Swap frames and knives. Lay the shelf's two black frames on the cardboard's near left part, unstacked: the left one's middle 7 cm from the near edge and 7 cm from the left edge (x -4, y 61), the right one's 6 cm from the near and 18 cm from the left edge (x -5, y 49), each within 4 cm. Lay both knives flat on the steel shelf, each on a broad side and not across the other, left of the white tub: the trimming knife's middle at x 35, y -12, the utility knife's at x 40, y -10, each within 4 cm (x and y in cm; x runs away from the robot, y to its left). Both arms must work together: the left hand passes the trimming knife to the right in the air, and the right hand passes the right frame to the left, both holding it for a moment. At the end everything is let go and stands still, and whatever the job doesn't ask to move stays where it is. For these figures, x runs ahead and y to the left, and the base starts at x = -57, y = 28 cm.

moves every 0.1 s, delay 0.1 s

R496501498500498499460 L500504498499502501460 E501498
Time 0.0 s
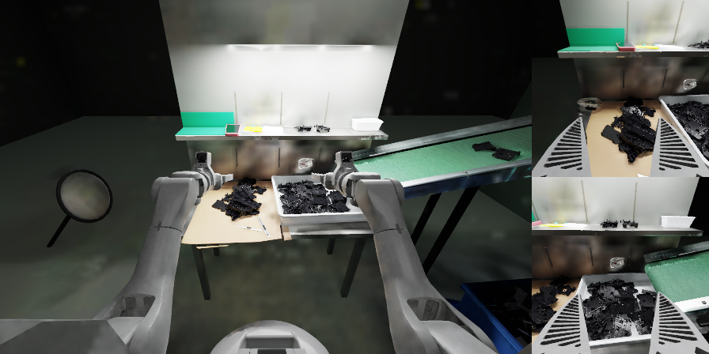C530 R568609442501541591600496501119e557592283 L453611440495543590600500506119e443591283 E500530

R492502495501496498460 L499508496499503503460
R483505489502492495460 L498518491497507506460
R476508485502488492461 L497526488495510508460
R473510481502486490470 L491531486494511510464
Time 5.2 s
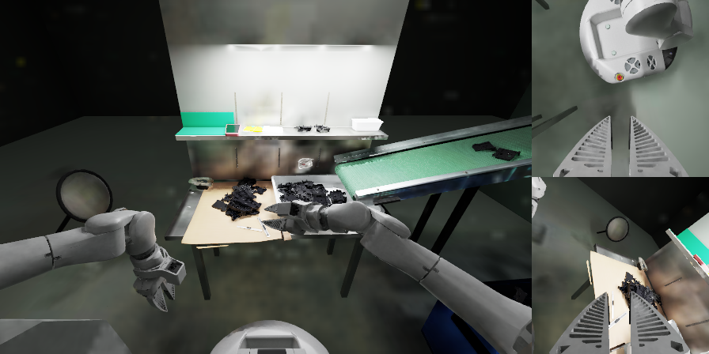C530 R503626397434548558517435574035e597592270 L426675344502600504481504402029e391548278 E500530

L500501494499502501500e499491505
L497495504
L499497504
hold
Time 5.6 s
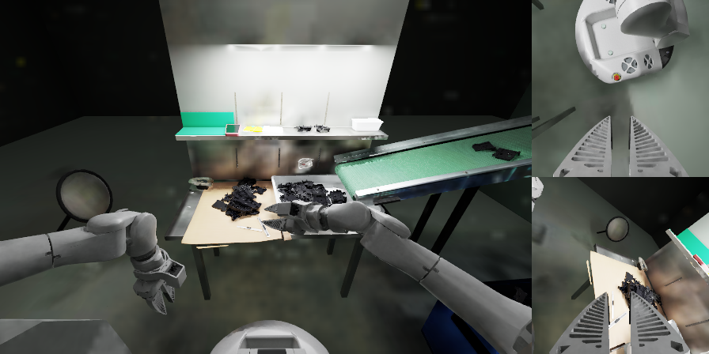C530 R503626397434548558517435574035e597592270 L427676342501600503479503402029e391546280 E500530

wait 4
B505498500
B509495500
B513493500
B517491500
B518490500
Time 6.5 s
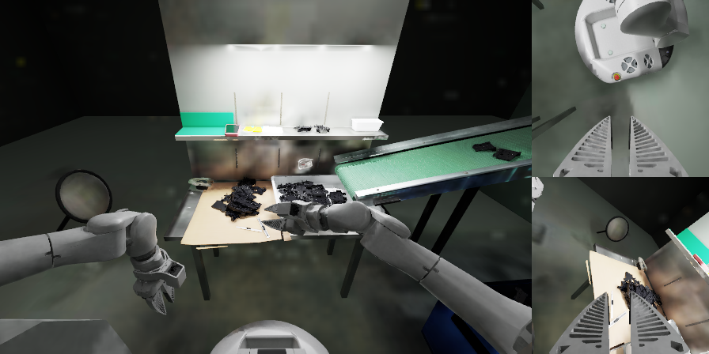C530 R503626398434548558517435574035e598592271 L427676343501600503479503402029e391546280 E500530

B519490500
B519490500
B520490500
B520490500
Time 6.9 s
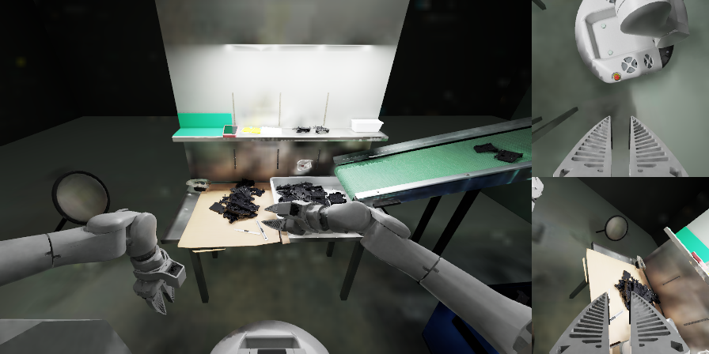C530 R500624400435548559518435574035e593590271 L423674346501600503477503403029e386544284 E500530

B520489500
B519489500
B519489500
B519489500
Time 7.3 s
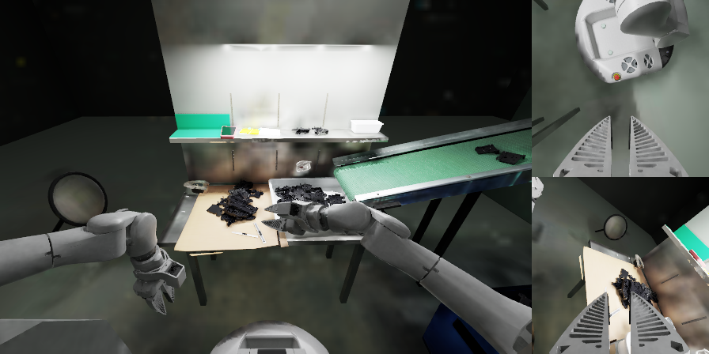C530 R497629398435548559519435574035e589595269 L420679345501600503477503403029e383550283 E500530

B519490500
B519490500
B519490500
B519490500
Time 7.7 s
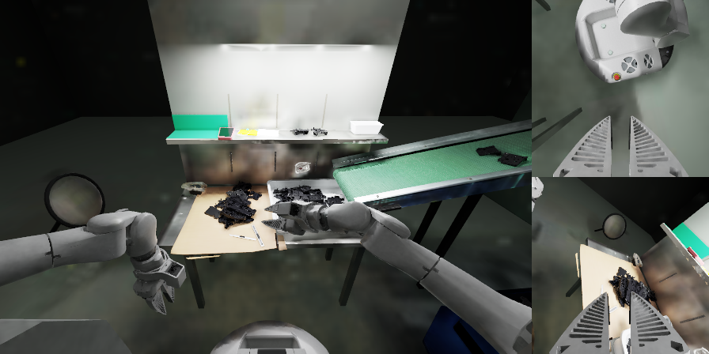C530 R499624400434548557517435574035e594591273 L423674345501600503479503402029e387545282 E500530

B519490500
B519489500
B520489500
B520489500
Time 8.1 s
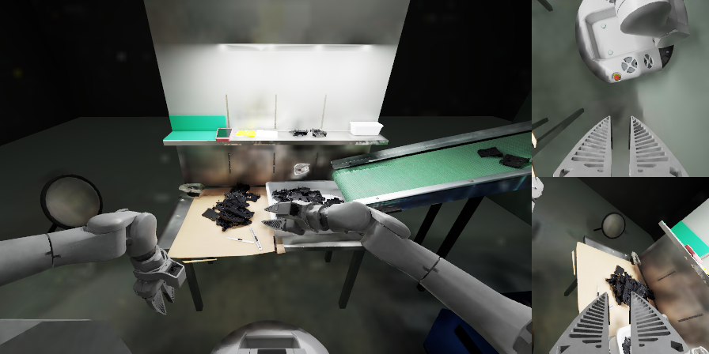C530 R497627399435548559519435574035e589593270 L420677346501600503477503403029e383548284 E500530

B520489500
B520490500
B519490500
B519490500
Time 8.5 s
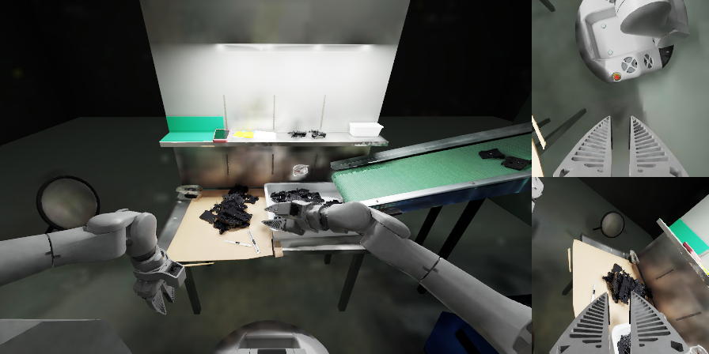C531 R503627400435548558518435574035e596593272 L426676346501600503478503403029e390547283 E500530

B519490500
B519489500
B519489500
B519489500
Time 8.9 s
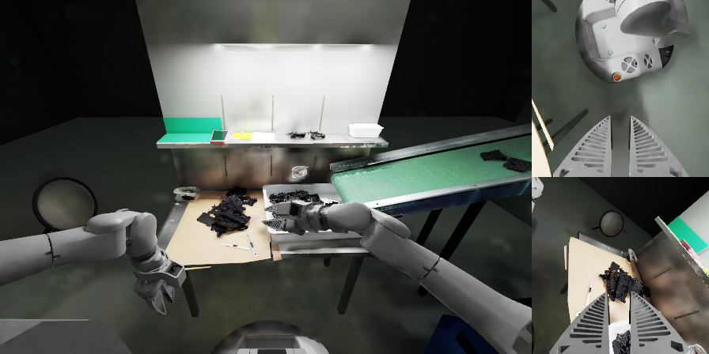C530 R499628401434548558517435574035e593594273 L423678346501600503478503402029e387549284 E500530

B519489500
B519490500
B519490500
B520490500
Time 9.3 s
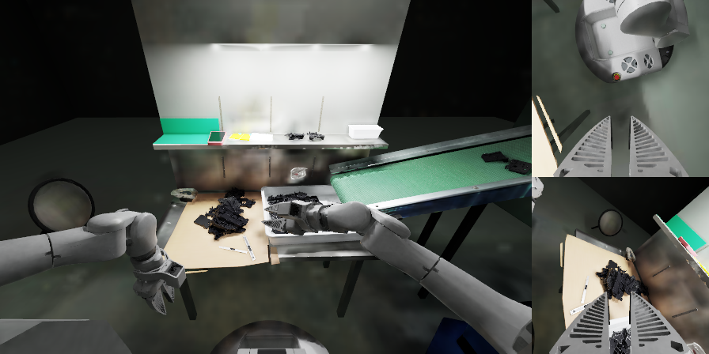C530 R502630400435548559519435574035e594596271 L425680346501600503477503403029e388551284 E500530

B520490500
B520490500
B519489501
B519489501
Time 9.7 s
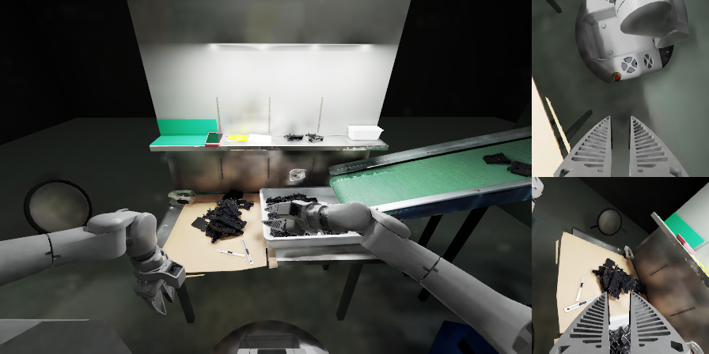C530 R502629397435548559519435574035e593595267 L424679344501600503477503403029e387550282 E500530

B519489500
B519489500
B519490500
B519490500
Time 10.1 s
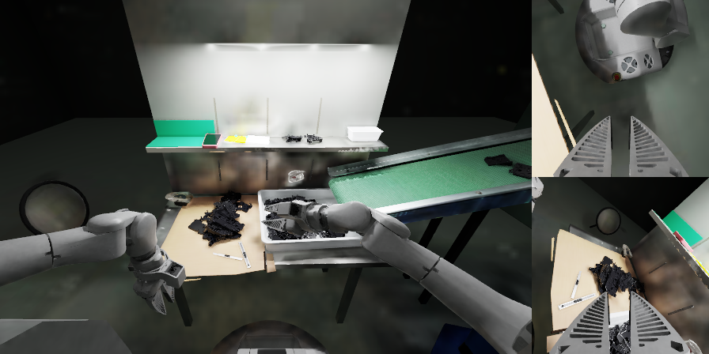C530 R502624404435548559518435574035e594590275 L424674351501600503477503403029e387545289 E500530

B519490500
B519490500
B520490500
B520489500
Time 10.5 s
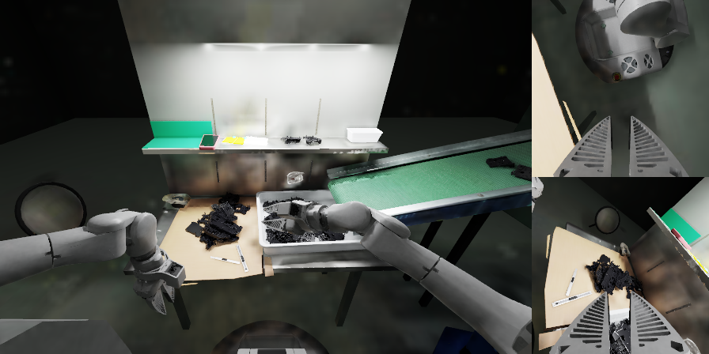C530 R499627399435548558518435574035e592593271 L422677346501600503478503403029e386547283 E500530

B520489500
B520489500
B519489500
B519490500
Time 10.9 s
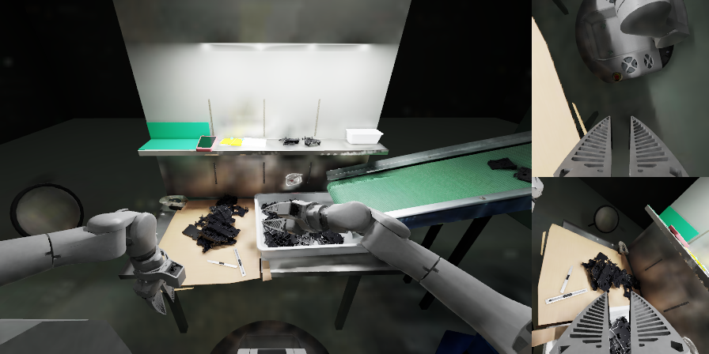C530 R498624398434548558517435574035e592590270 L422674344501600503478503402029e386545281 E500530

B519490500
B519490500
B519490500
B519489500
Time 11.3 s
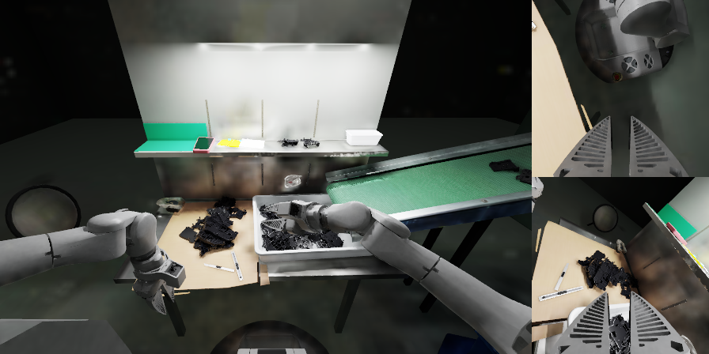C530 R501625399435548558518435574035e594591271 L424675345501600503478503403029e388546283 E500530

B519489500
B519489500
B520489500
B520490500
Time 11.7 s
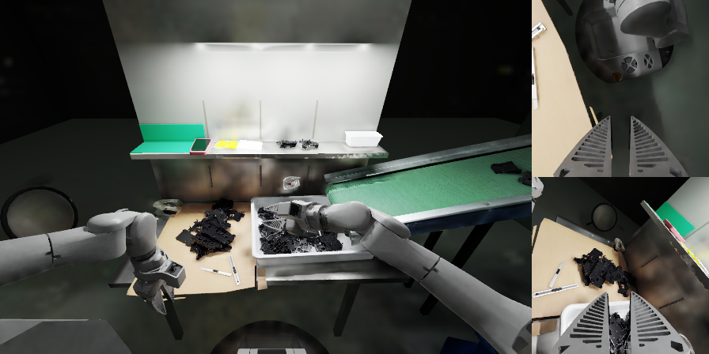C532 R500633397435548559519435574035e592599268 L423683344501600503477503403029e385554282 E500530

B520490500
B519490500
B519490500
B519490500
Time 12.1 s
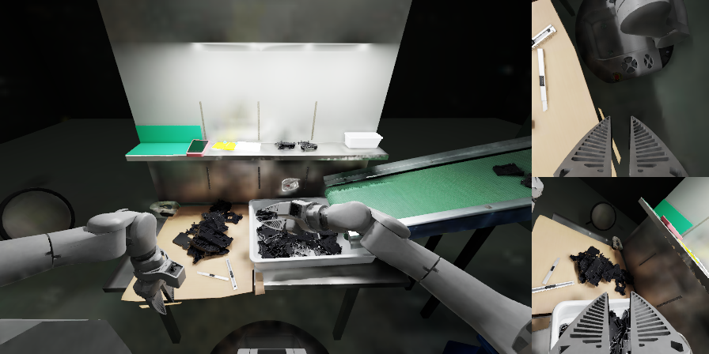C531 R500626397435548559518435574035e593593268 L423676343501600503477503403029e387547281 E500530

B519489500
B519489500
B519489500
B520489500
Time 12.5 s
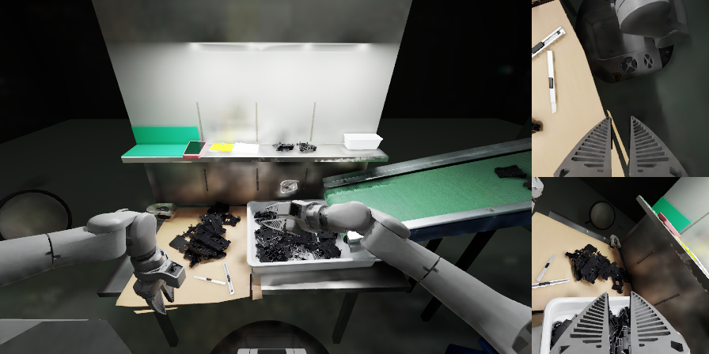C530 R501626401435548559518435574035e594592272 L424676347501600503477503403029e388547285 E500530

B520490500
B520490500
B519490500
B519490500
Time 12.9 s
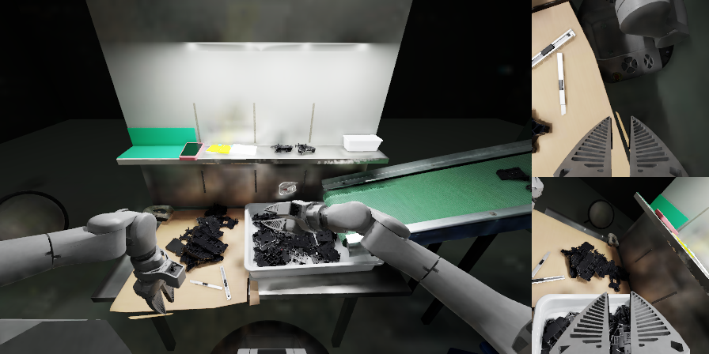C530 R498624399435548558518435574035e591590271 L421674345501600503478503403029e384544283 E500530

B519489500
B519489500
B519489500
B519489500
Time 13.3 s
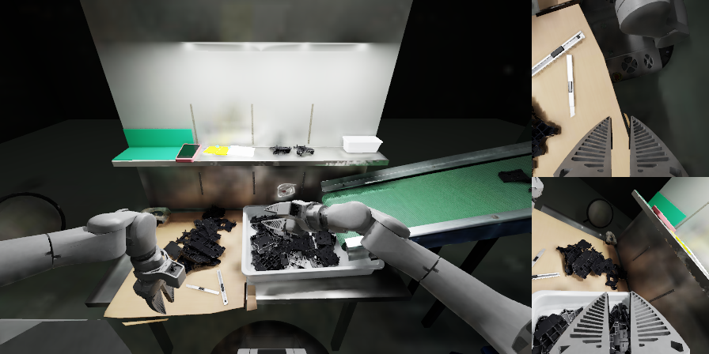C530 R500625400435548559518435574035e593591271 L423675346501600503477503403029e386546284 E500530

B519490501
B520490501
B520490500
B520490500
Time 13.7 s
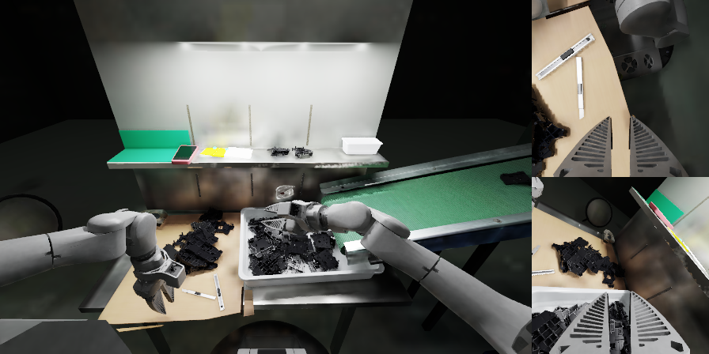C531 R499626400435548559519435574035e591592271 L422676347501600503477503403029e385547285 E500530

B519489500
B519489500
B519489500
B519490500
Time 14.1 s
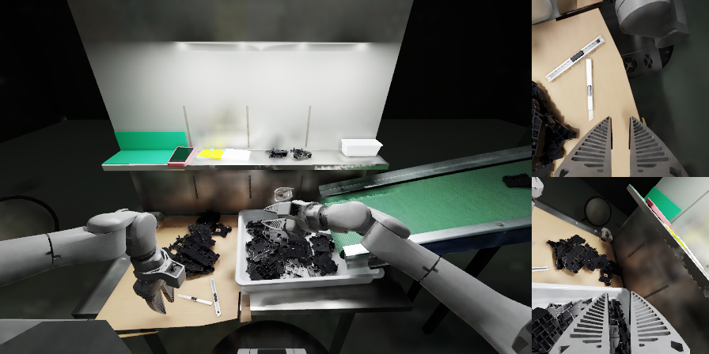C531 R501624400435548558518435574035e594590272 L424674346501600503478503403029e388545284 E500530

B519490500
B519490500
B519490500
B519489500
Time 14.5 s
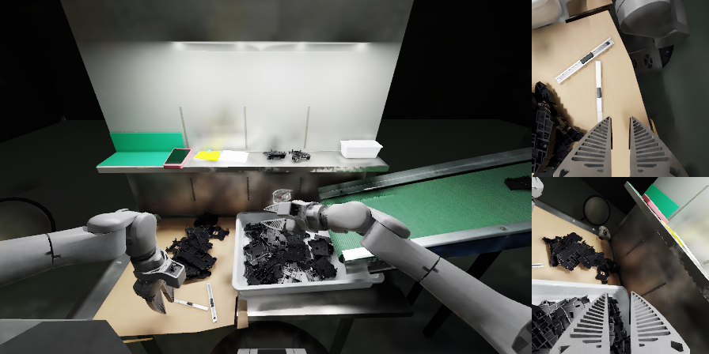C531 R497630398435548559518435574035e590596269 L420680345501600503477503403029e383551282 E500530

B520489500
B520489500
B520489500
B520490500
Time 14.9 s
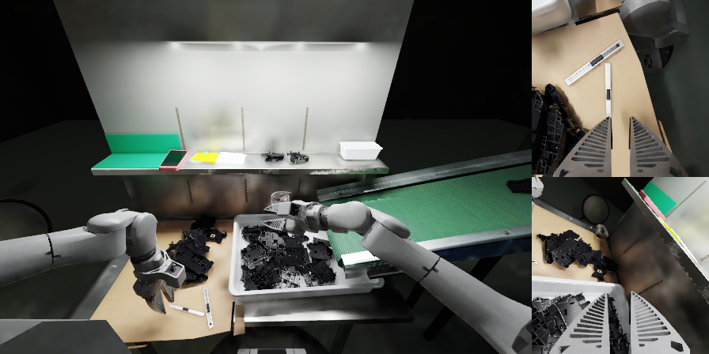C531 R498625395435548558518435574035e591591267 L421675341501600503478503403029e385546279 E500530

B519490500
B519490500
B519490500
B519490500
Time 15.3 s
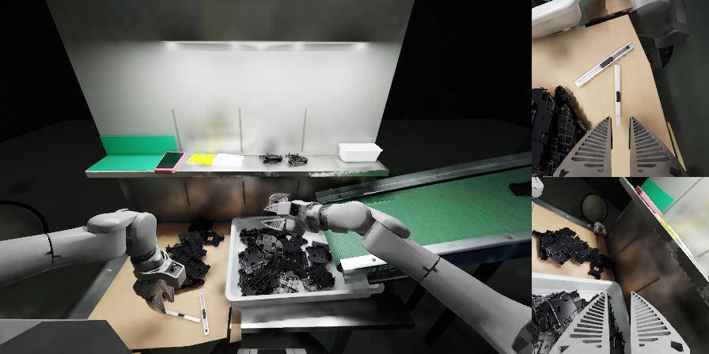C531 R501627398435548559518435574035e593593269 L423677345501600503477503403029e386548282 E500530

B515492501
B510494500
B506496500
hold
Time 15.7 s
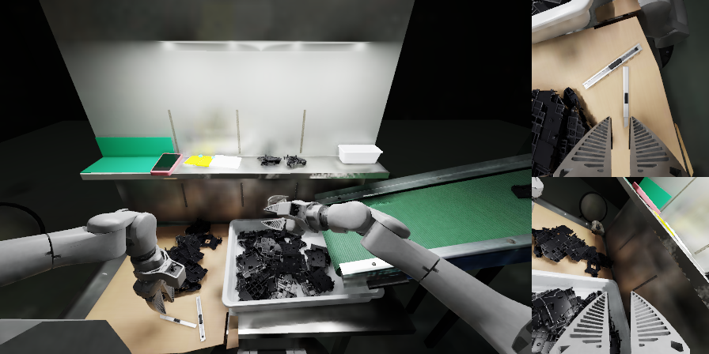C530 R502626396435548559519435574035e594592266 L425676342501600503477503403029e388546280 E500530

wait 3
L500502499
L500505498
L501507497
L500508497
